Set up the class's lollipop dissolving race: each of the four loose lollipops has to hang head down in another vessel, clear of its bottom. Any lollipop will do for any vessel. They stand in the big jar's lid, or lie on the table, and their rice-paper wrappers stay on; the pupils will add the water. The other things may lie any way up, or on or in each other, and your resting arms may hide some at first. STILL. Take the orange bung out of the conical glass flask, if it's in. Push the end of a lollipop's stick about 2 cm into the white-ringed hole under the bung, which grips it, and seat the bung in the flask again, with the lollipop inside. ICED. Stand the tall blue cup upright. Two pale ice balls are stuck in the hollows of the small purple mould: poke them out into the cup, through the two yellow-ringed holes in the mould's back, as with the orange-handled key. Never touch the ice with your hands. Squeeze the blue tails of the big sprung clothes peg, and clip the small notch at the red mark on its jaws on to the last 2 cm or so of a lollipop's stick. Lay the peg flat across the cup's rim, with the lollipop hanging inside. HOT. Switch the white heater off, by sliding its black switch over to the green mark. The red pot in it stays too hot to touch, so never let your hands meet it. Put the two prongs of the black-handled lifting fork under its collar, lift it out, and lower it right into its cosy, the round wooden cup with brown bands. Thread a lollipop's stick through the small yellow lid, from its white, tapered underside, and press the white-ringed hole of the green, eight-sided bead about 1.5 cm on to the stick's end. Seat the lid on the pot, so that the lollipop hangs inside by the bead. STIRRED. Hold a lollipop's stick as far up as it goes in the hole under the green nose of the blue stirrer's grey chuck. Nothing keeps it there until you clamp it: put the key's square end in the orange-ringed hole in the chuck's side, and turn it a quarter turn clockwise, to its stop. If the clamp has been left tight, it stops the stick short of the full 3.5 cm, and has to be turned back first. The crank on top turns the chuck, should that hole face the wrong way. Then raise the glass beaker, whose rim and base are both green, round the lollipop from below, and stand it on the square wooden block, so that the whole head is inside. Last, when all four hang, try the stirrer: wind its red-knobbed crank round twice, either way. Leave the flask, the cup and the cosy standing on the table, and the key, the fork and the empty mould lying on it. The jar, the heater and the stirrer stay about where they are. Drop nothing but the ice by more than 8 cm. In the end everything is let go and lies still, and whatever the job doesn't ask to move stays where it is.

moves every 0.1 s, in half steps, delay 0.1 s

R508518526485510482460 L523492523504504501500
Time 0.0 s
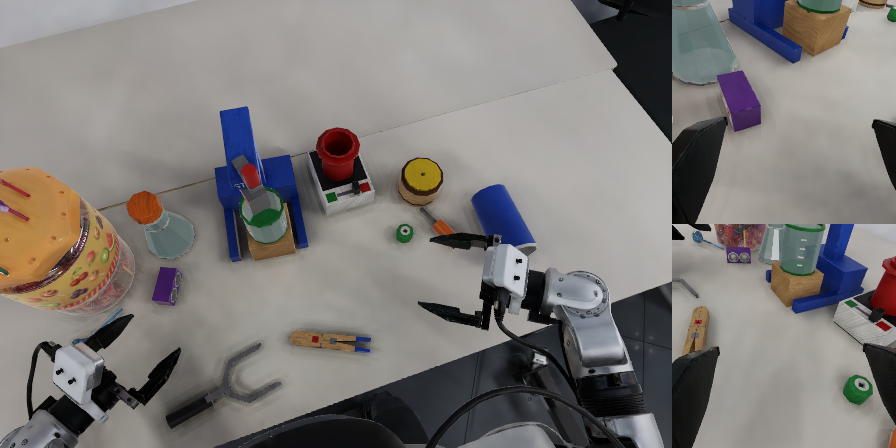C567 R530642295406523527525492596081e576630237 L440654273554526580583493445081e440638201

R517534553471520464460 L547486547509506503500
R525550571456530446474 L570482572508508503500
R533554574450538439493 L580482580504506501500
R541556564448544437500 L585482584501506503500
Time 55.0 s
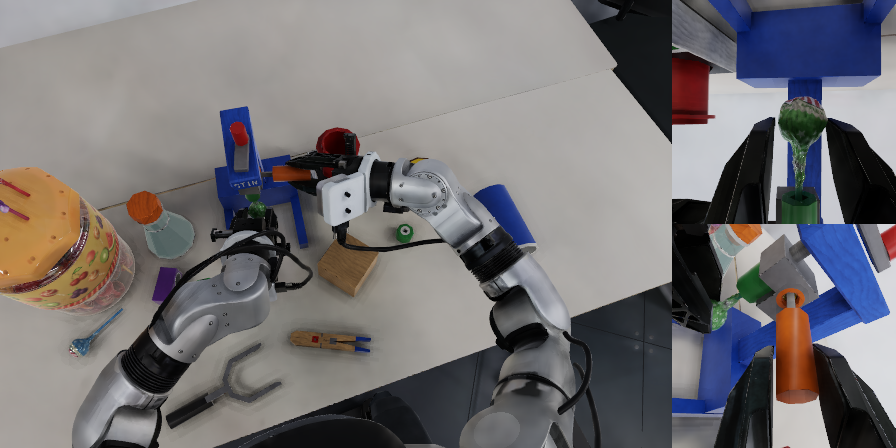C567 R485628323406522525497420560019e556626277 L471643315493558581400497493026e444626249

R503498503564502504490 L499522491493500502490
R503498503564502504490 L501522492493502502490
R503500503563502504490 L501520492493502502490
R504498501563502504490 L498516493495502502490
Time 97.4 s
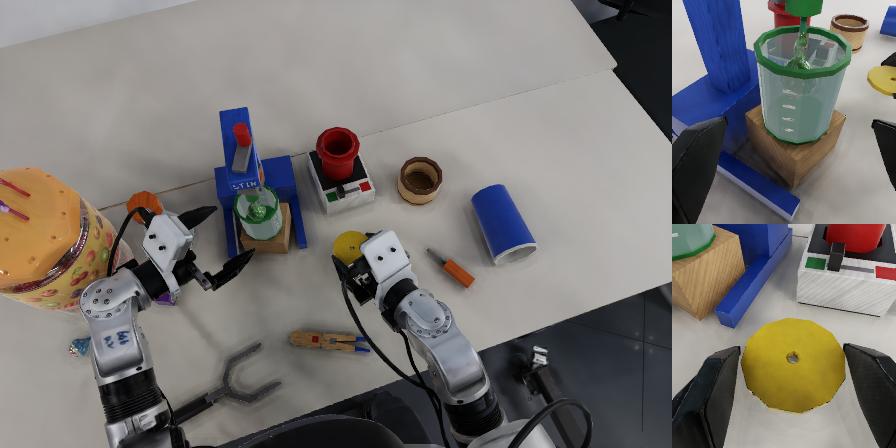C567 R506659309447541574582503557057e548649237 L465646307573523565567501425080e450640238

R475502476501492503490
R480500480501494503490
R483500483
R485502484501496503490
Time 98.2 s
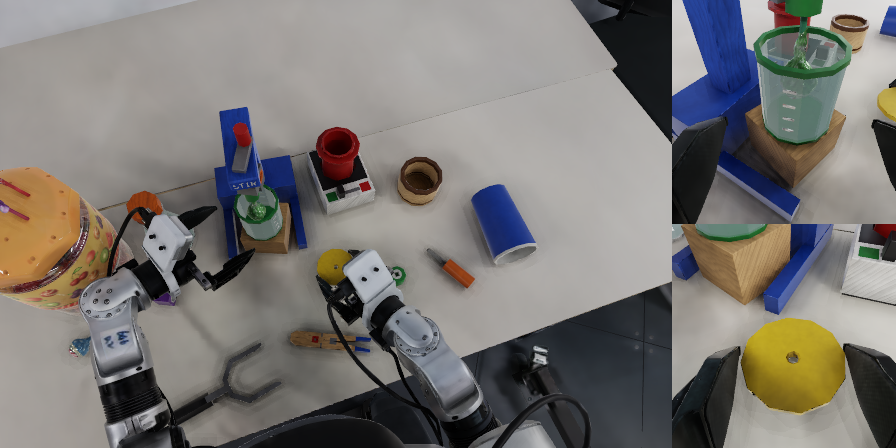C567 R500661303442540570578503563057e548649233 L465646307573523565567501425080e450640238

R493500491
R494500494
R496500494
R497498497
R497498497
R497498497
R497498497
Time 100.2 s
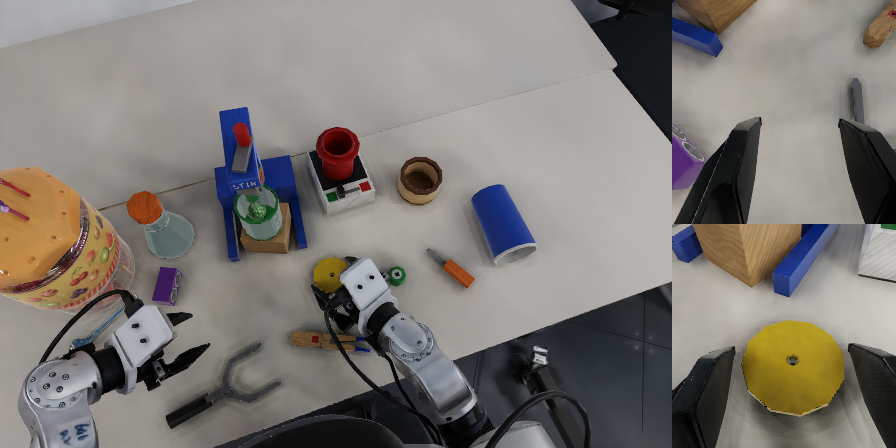C567 R499666302441540570577504563071e548648231 L454654271563564544555503417042e436636212

R501504498 L474514389474508537500
L473510409478504532500e481438434
L473508428483502530500e484436445
L483500464492500516500
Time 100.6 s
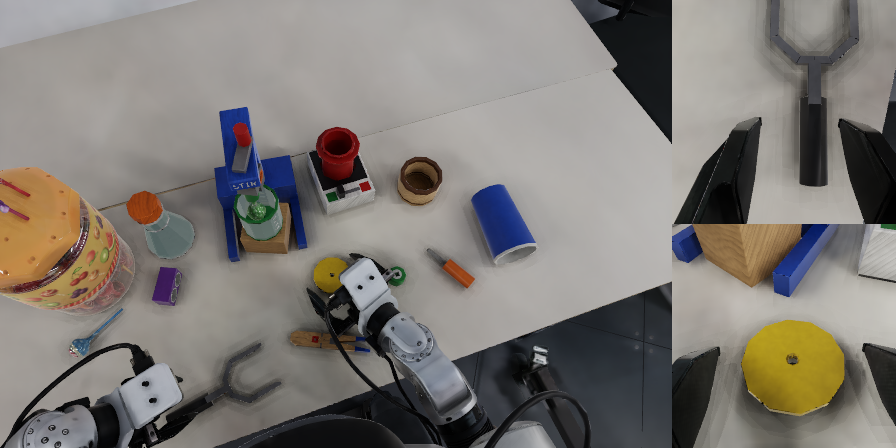C567 R499666302441540570577504563081e548648231 L451657252550582528549499413042e433628199

L491498488
R514486486 L491496501
R526470469 L489500500
R538454460502494501467 L489500500
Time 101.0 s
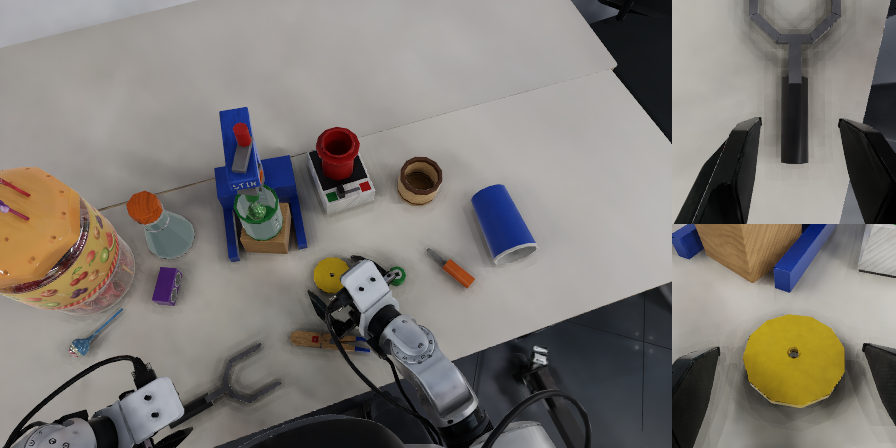C567 R500666300441541569577504563081e550648230 L451657249547584526548500412042e432624196

R545448463504490499467 L489502500e493478495
R570470489506472496479 L492502499e491474495
R592490516505456491500
R609508527502454490500
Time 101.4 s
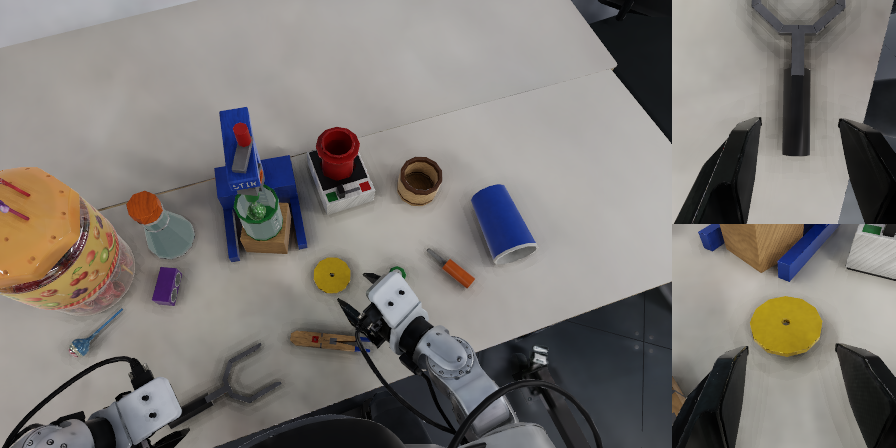C567 R509660295434543562569502572048e558643226 L450657249546585526549500413042e431621195

R609514522497460490500
R594512511496470494500
R581510506496476492500
R554506505495488496500 Le496486501
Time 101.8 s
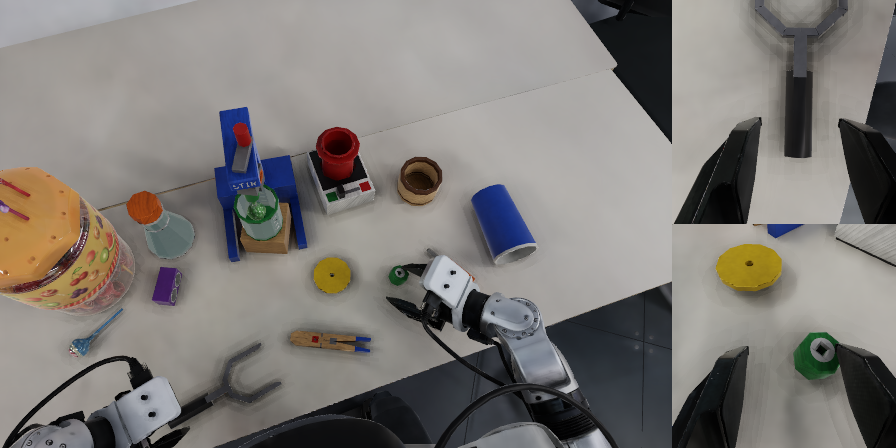C567 R525663297423548543548500588048e569637233 L450657249546585527550500413042e431621195

R530500506 Le496486499
R514490509
R511490510
R511490510
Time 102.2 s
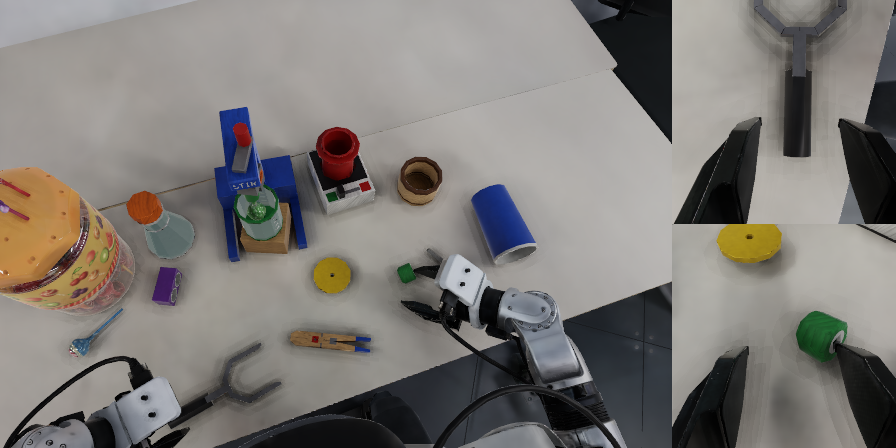C567 R528665296422550537544502590048e571636234 L450657249546585526550500413042e430619195

R511490510
R508494507
R505496504
R503498503
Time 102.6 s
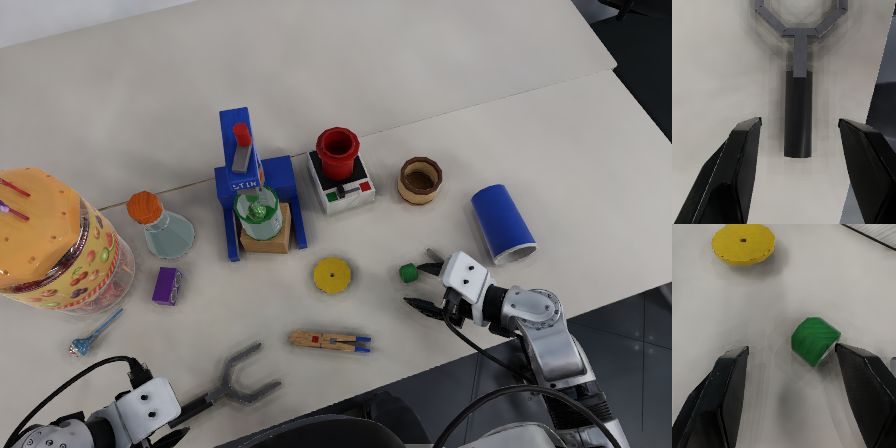C567 R529664297422549539545501589048e572636234 L450657249546585527550500413042e430619195

hold
hold
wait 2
R501470498499500502494 L507514505
R499440497497500503494 L516530510
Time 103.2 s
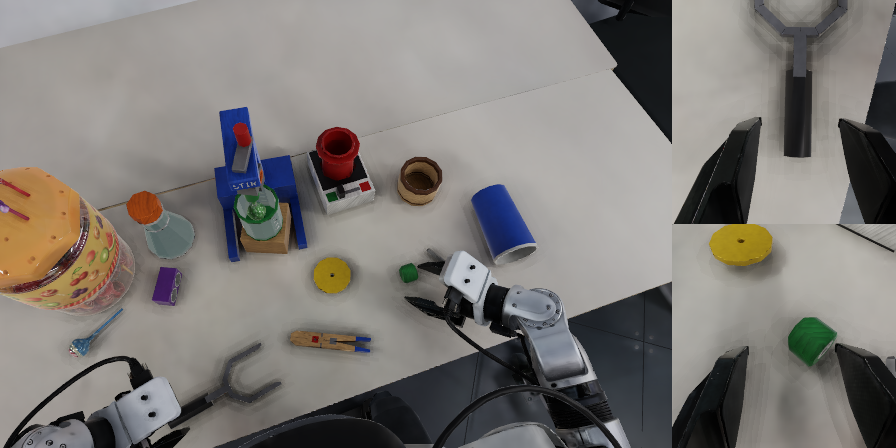C567 R530663298422549539545501589047e572635234 L450657249546585527550500413042e430620195

R465418485485498531500 L523542513
R432414475471498557500 L524548511
R404424465463498574500 L521542506
R394434459460496575500 L518534504
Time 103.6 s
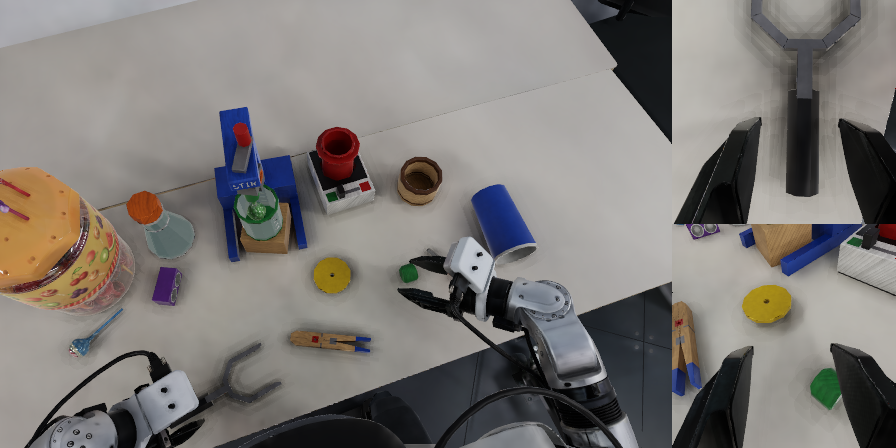C567 R523650296413536535543519588042e571636235 L453663251546584527550500413042e430622198

R389442455461494571500 L510520502
R385444452460492569500 L506510500
R385442452459490566500 L503504499501502498460
R385438452459490566500 L502502501501502498460
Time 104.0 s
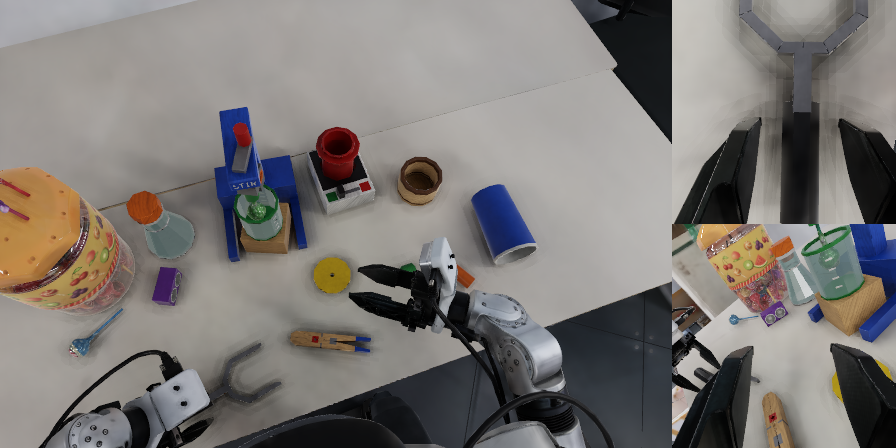C567 R505640290405503531527553580042e561643235 L455666252546585526550500413035e431624199

R393436455461488560500 L502500501501502498473
R429458466476490538500e449514488 L502500501500500500483e499500502
R462478476489490517500e488502498 L502500501500500500483e499500502
R454470475487492525500 L502500501500500500483
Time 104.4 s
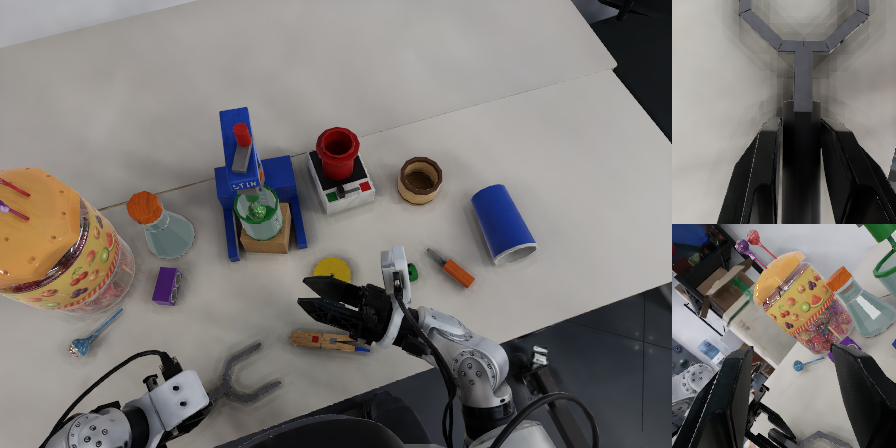C567 R491633286407480530507572569042e549648232 L455666252547585526550500413019e431624199

R459472479487494523500e476504491 Le500498500
R468478482491494518500e487502495 Le500498500
R469480480492492516500
R472482483490494516500e491502497 Le500498500
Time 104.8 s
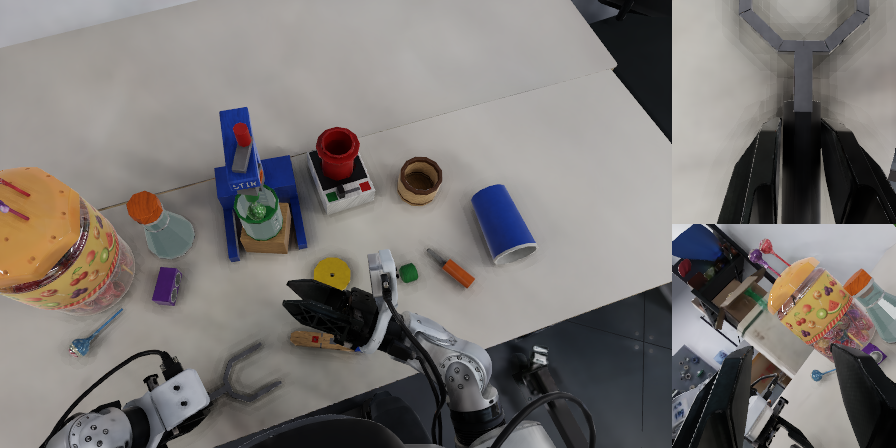C567 R487630284408474530500576565042e547649232 L455666252546585526550500413019e431624199

R478484486493494512500e496500499 Le500498500
R471478481493494514500
R473480482493494514500 L500472500
R478482484493494512500 L500446500501500498490
